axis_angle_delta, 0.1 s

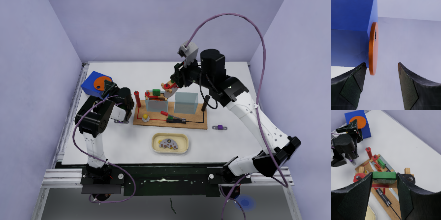R 331 -38 381, 67 67 -31, 71 -70 1, 40. L 453 321 148, 55 84 -3, -5 6 100, 55. Camera -167 9 942, 50 -1 -86, 0 -100 0

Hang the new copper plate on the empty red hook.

right position: 0.0 0.0 0.0; gripper: 2.6
left position: 0.1 0.0 -1.2; rotation: 0.43 0.87 -0.23 4.1; gripper: 5.6
